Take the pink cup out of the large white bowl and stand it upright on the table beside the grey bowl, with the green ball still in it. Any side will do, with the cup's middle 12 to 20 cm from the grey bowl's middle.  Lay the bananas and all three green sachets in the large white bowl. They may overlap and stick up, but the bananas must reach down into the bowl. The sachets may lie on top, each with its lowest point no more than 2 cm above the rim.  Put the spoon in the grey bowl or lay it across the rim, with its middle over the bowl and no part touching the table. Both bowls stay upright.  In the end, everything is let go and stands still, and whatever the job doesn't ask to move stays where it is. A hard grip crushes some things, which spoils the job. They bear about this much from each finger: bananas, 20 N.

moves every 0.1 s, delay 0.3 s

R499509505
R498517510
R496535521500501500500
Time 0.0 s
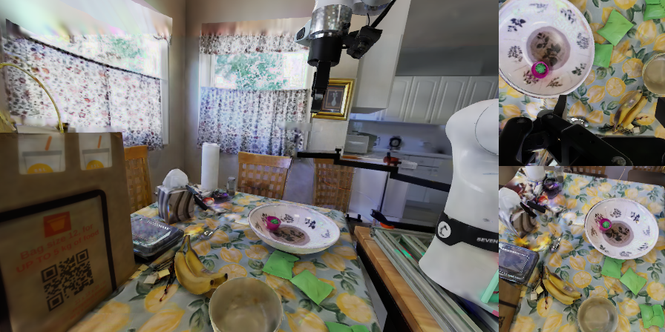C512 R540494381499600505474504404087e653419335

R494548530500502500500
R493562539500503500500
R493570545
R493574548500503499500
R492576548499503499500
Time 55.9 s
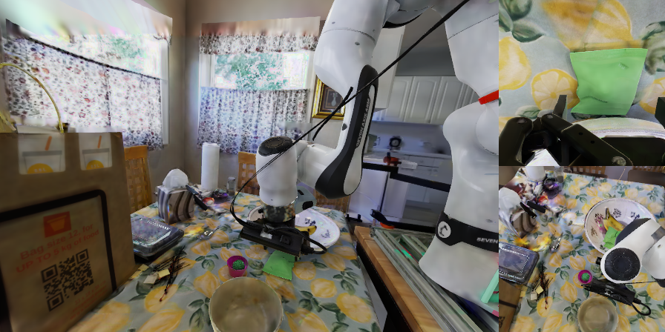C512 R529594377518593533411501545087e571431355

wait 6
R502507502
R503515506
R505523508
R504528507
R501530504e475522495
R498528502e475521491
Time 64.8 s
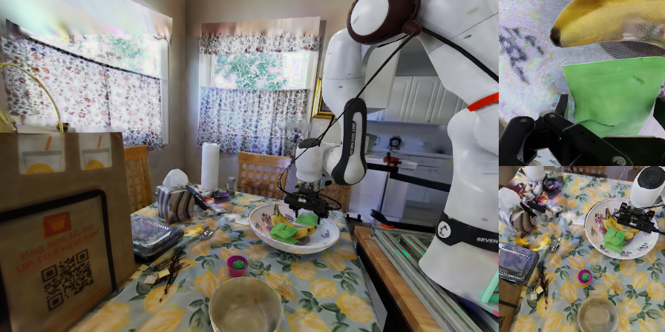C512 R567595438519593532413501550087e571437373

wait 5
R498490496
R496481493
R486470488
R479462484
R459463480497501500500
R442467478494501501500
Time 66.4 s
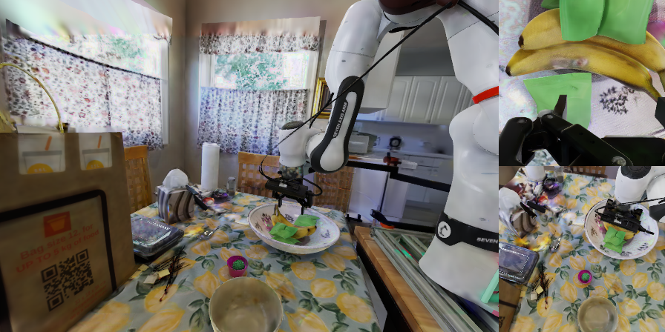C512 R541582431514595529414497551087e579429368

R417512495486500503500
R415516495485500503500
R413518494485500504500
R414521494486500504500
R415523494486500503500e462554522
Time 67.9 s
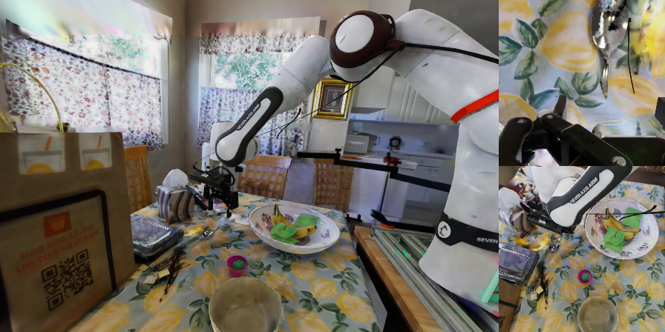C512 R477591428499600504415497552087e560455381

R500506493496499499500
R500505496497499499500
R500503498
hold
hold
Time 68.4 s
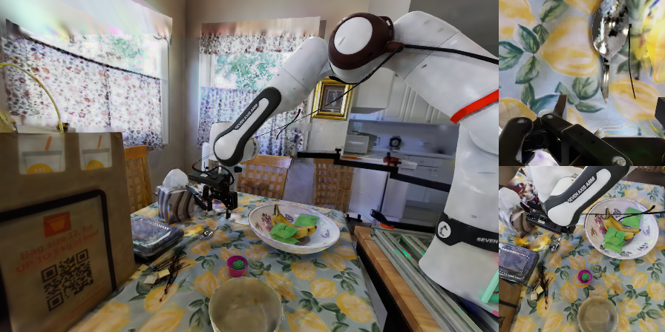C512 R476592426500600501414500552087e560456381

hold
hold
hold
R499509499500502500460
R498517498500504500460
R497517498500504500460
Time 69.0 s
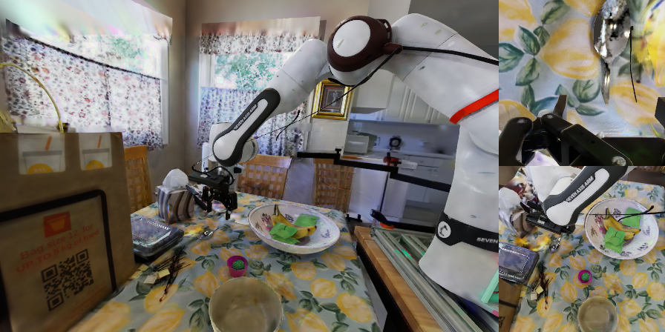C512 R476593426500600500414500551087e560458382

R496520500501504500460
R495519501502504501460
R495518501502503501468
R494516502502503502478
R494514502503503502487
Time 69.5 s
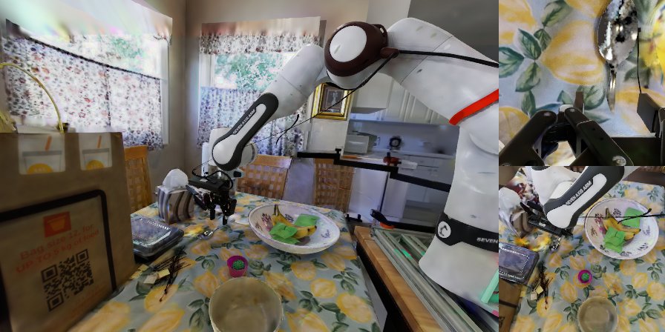C512 R477598425502600498415502552048e559460383

R493513503503503502500
R493513503503503502500
R493512503503503502500
R493511503503503502500
R493508503503503503500
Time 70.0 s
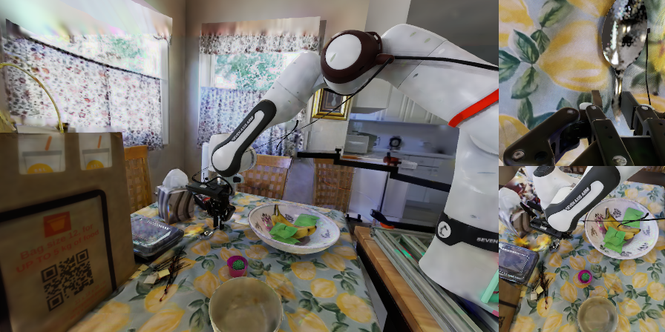C512 R477602425502600497415503553026e557464383

R493505503503503503500
R494503503503503503500
R494502502503503502500
R494502502503503502500
R496502502503502501500
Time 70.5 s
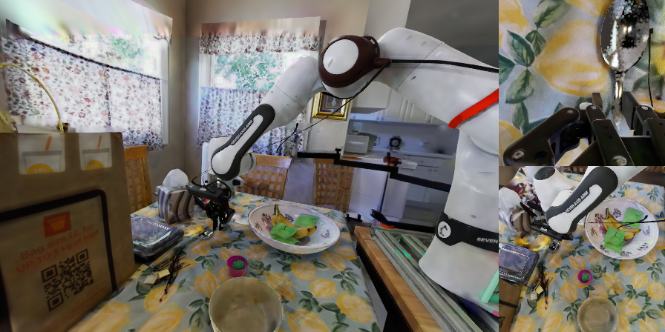C512 R477605425502600497415503553026e557466384

R498502501
R500501502
R501500502
R502500502
R502499502
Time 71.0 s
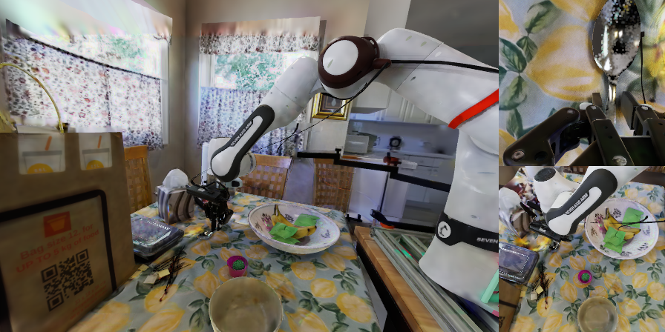C512 R475605425500600499416501555026e556466383

R502499501
hold
hold
hold
R501499500500500500474
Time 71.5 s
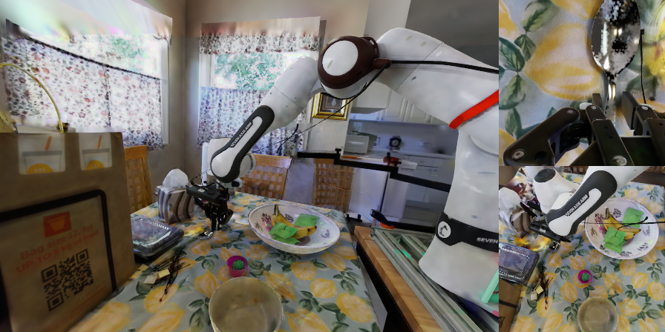C512 R475605426500600500416500555026e556466383

R501499500500500500474
R501499499500500500476
R501499499500500500485
R501499499500500500488
R501499499500500500488
R501499499500500500488
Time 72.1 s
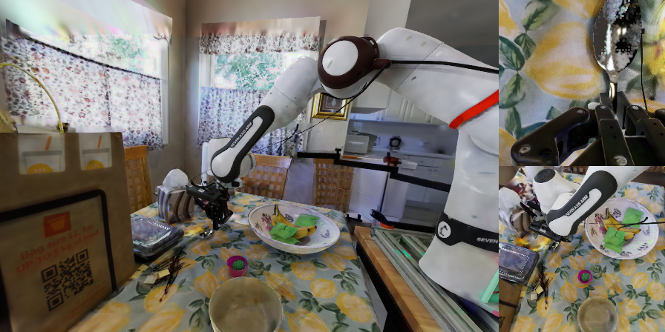C512 R475605426500600500416500555012e556466383

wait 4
R501490497
R502482494
R507473477
R512467460499498500490
R520466438499495500490
R526466423500491500490
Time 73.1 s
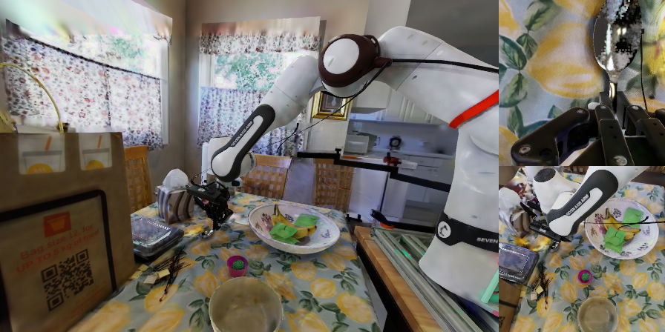C512 R476603425500600501416500555012e557462381

R532469415500488500490
R535470413500487500490
R536471414500485500490
R536472417500484500490
R535472418500483500490
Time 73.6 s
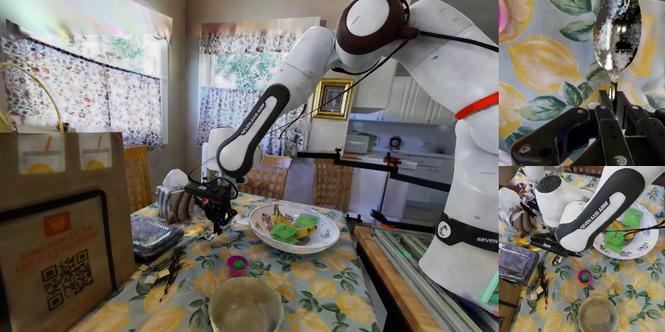C512 R481594398500600500411500545012e561448372

R533472419501483500490e526462460
R532472420501484500490e527465459
R530472420501484501490
R528475420500485501490
R527477422500487501490
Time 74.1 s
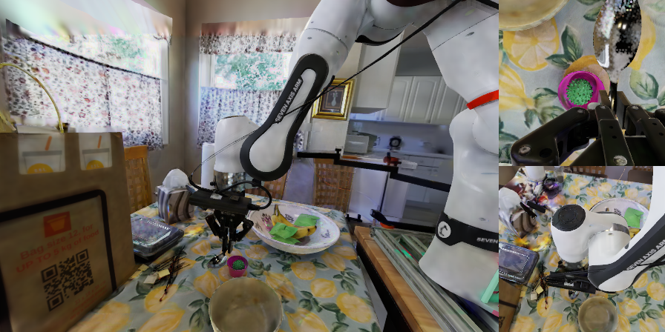C512 R493587365501600499403501524012e568435358

R523487434500490501490
R518496444501492501490
R510507466501496501490
R503515483
R497518496
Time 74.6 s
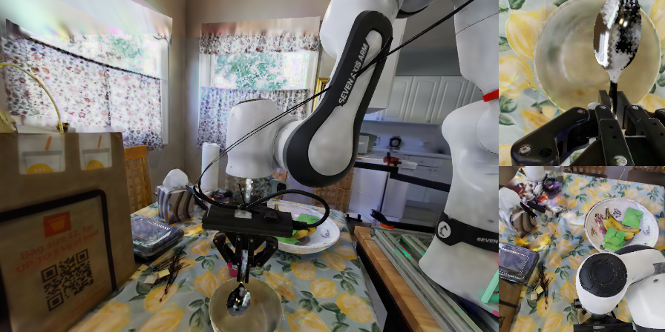C512 R504581334501600500400501507012e574428347

R492520503
R490516504
R490511502
R488506501
R487503500
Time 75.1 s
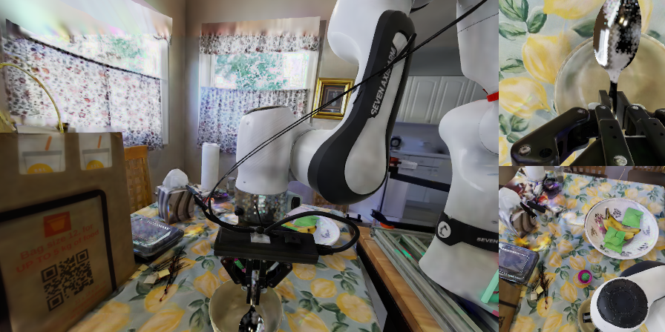C512 R507585330501600500400501506012e573428344

R487503500
R487503500
R489503500
R493503500
R496503500
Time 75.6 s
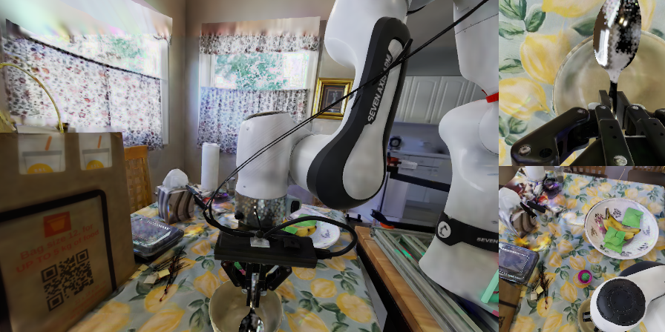C512 R507587330501600500400501506012e571429344

R499502500
hold
hold
R502498501
R502498501
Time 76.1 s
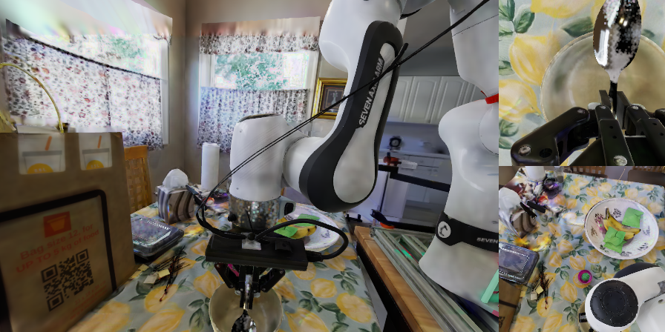C512 R504588330500600500400500506012e570430344

R502498501
R502498501
R502498501
R502498501
R502498501
R502498501500500500533
R502498500500500500533
R502498500500500500533
R502498500500500500524
R502498500500500500515
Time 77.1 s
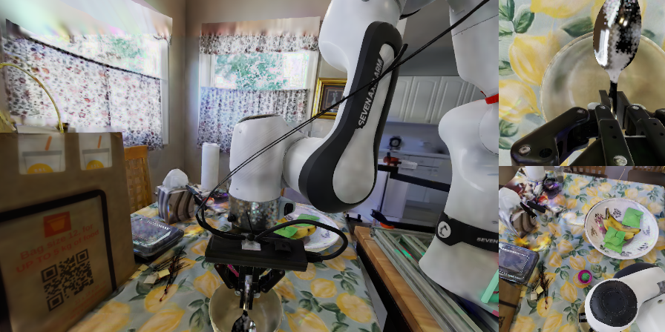C512 R504588330500600500400500506021e569431344

R502499500500500500507
hold
hold
hold
hold
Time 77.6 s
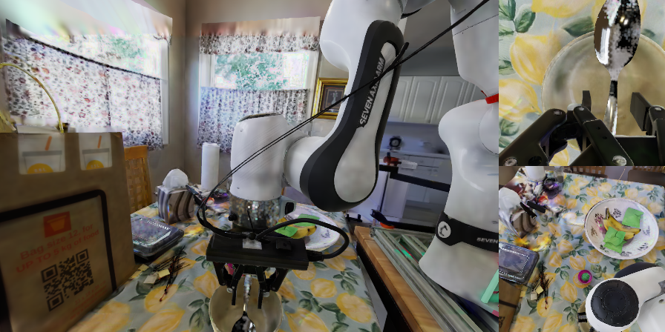C512 R504587330500600500400500506045e570430344

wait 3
R499489500
R499479500
R500460500
R502446500
R504433500
R506426501
R508436501
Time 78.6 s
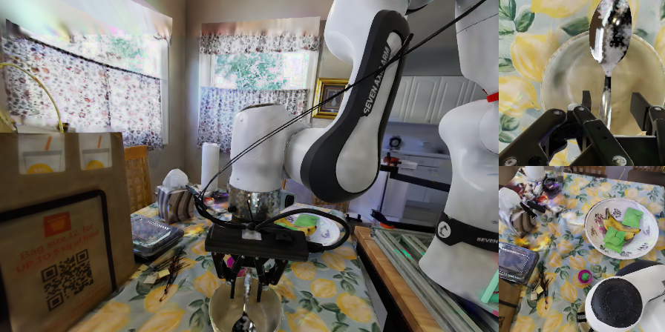C512 R503582330499600501400499506045e574427344

R508450501499497499500
R508471500498497499500
R507488499498497498500
R506498498497498498500
R504502498497498498500
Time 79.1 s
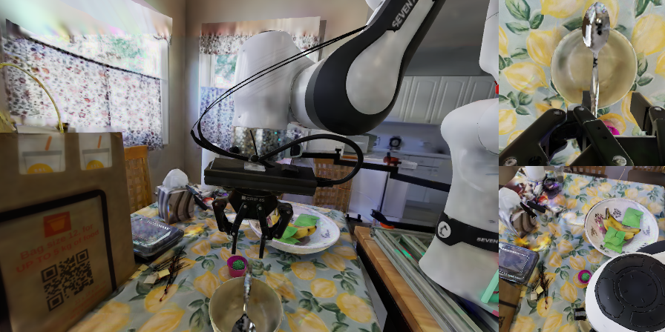C512 R503558331498600502400498508045e591418342

R502502498497498498500
R501501497497498498500
R500500498498498499500
R499500498
R498500498
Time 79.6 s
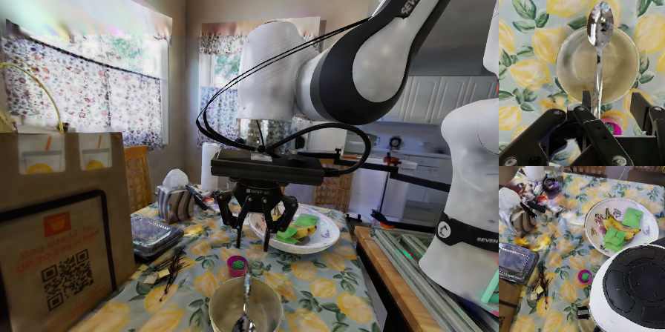C512 R504557331499600501400499507045e594417341

hold
hold
hold
hold
hold
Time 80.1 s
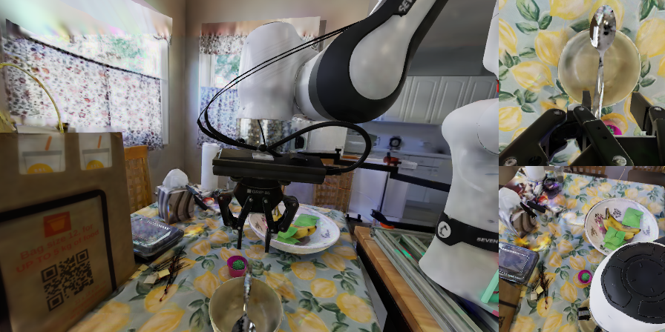C512 R505557330500600500400500505045e594417341

hold
hold
hold
hold
hold
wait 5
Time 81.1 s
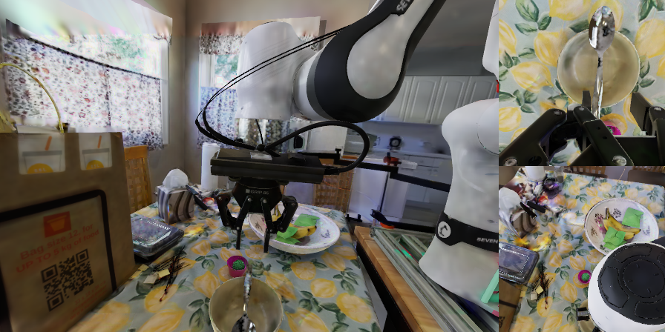C512 R504557330500600500400500505045e594417341

hold
hold
hold
hold
hold
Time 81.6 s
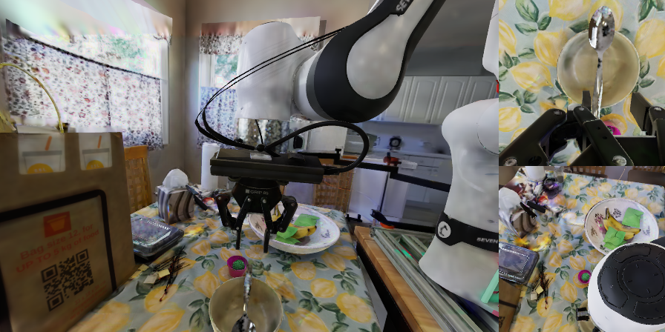C512 R504557330500600500400500505045e593417341

done
